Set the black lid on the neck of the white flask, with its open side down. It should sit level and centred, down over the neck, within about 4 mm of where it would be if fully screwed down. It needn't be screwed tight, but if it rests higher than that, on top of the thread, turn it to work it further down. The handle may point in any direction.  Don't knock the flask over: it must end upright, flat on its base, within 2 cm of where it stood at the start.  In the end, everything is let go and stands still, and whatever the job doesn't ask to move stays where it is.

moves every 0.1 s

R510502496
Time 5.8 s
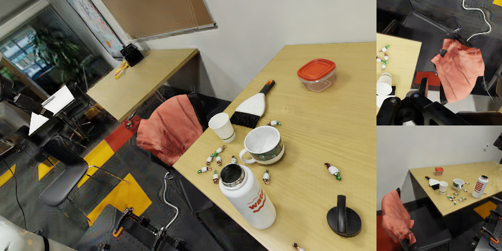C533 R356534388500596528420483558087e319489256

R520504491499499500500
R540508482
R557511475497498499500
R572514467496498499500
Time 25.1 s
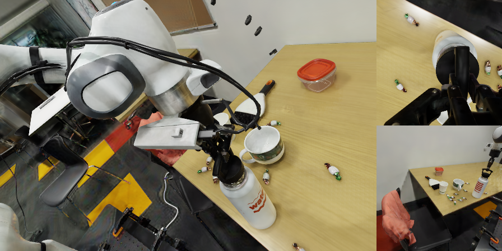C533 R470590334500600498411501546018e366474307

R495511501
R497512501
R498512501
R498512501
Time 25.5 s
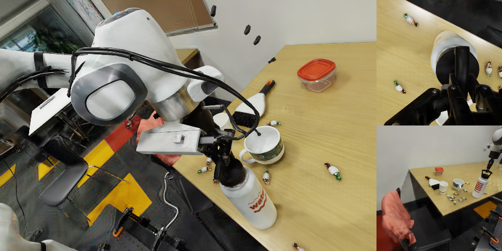C533 R469593334501600498411502546018e366474307

R498509501
R498507501
R498507501
R498507501
R498507501
R498507501
R498507501
R498506501
R497506501
R497506501
R497506501
R497506501
R497506501
R497506501501509501490
R497506500501519501490
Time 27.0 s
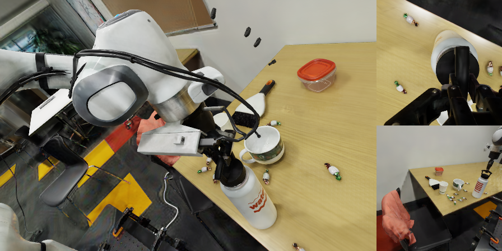C533 R470593334501600498413502550018e366474307

R497506500501536501490
R497506499501549501490
R497506499501557501490
R496506499501561501490
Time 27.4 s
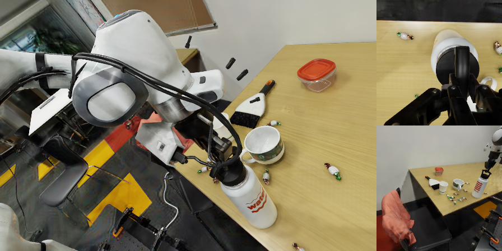C533 R470593335501600499438502579018e366474307

R496506498501563501490
R496506498501564501490
R495506498501564502490
R497503499501564501490
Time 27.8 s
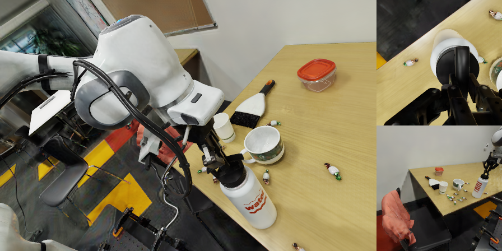C533 R469595334501600499497501600018e367474308

R497500499501564501490
R497500499501564502490
R496500500501564502490
R496500500501564502490
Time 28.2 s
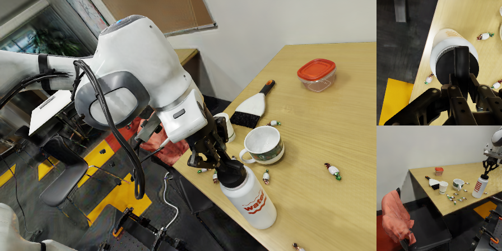C533 R469595334500600499564500577018e367474308

R496500500501555502490
R496500500501546502490
R496500500501530502490
R496500500501517501490
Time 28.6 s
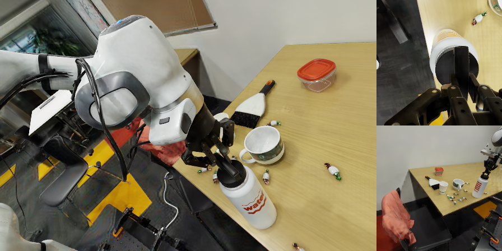C533 R469595334500600500590500543018e367474308

R497499500501508501490
R497500500501504502490
R496500500501503502490
R496499500
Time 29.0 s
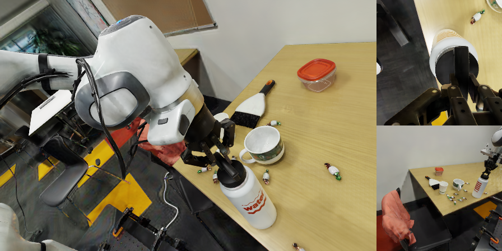C533 R469595334500600500592500539018e367474308

R496499500
R496499500
R496499500
R496500500
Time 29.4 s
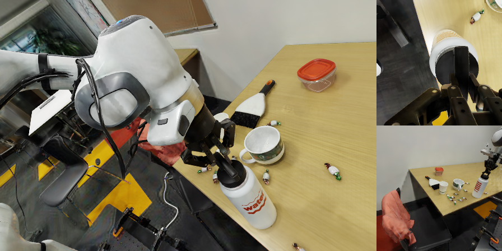C533 R469595334500600500593500538018e367474308

R496500500
R496500500
R496500500
R497500500500499501522
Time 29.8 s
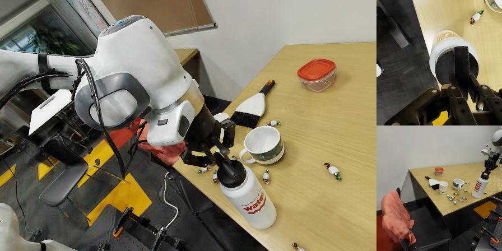C533 R469595334500600501593500537018e367474307

R497499500500499501522
R497500499499499501522
R501498500500499499513
R505496500
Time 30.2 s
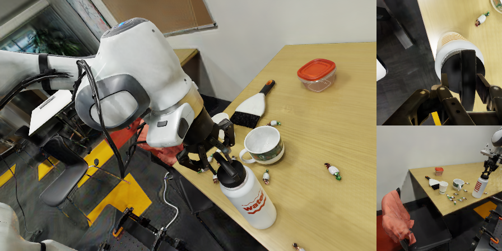C533 R467596334497600500593502538040e367474308

R506496499
R506496499
R506496500
R505496500
R505497500
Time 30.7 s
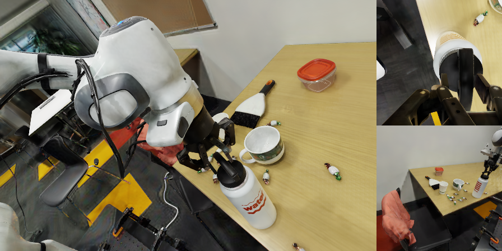C533 R468595334498600501593501537040e367474307

R503498500
R502499499
R501492499499499500507
R500484499499499500507
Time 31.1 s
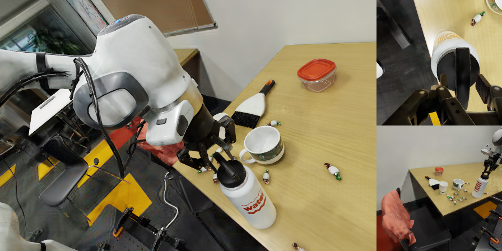C533 R469594335500600501593500538044e366474307

R500469498499500500521
R497457498499500501515
R495449498499501502527
R493445498499502502518
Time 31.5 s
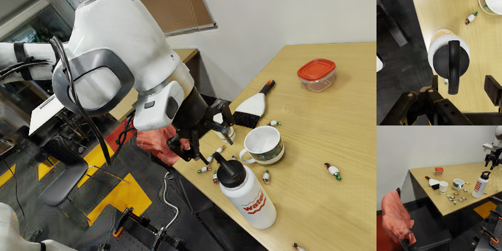C533 R470583335501600502592498540066e362473303

R493453499499502502522
R493462499498502503516
R493475499498502503509
R494484498497503503500
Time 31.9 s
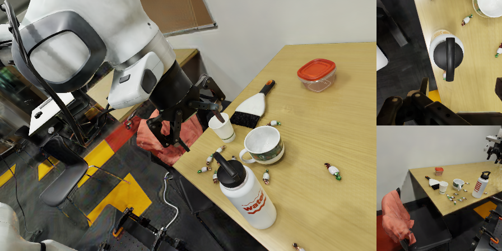C533 R470571335501600503591497540086e358472299

R494493498497503503500
R494497498497503503500
R495500498497503503500
R495500498497503503500
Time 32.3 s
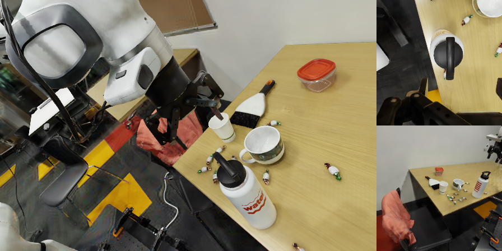C533 R470570335501600503592498540087e358472299

R495500498497503502500
R495500499497503502500
R496500499498502502500
R498500500
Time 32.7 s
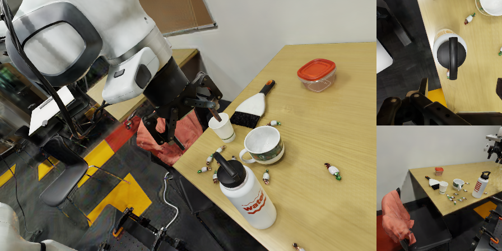C533 R468570334500600501592500538087e358472299

hold
hold
hold
hold
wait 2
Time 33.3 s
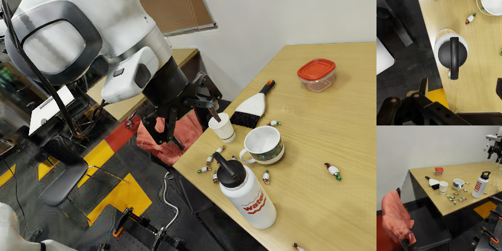C533 R468570334499600501593501538087e358472299

hold
hold
hold
hold
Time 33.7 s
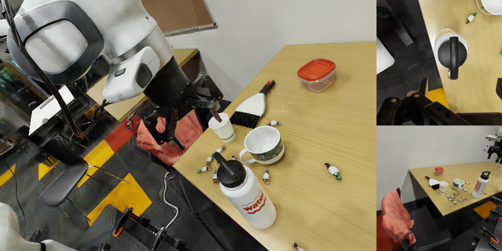C533 R468570334499600500593501538087e358472300

hold
hold
hold
hold
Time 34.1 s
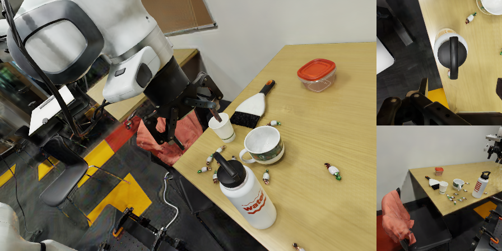C533 R468570334499600500593501538087e358472300

hold
hold
hold
hold
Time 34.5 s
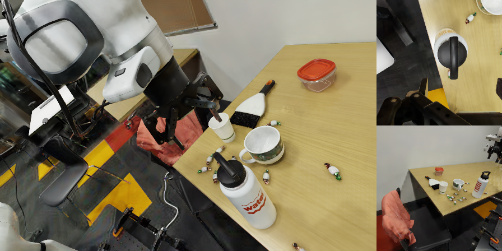C533 R468570334499600500593501538087e358472300

hold
hold
hold
hold
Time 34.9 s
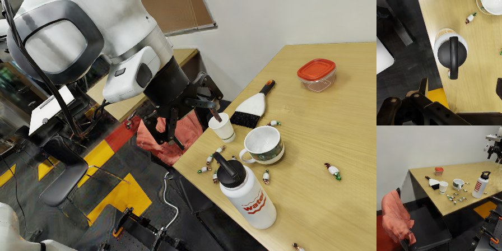C533 R468570334499600500593501538087e358472300

done
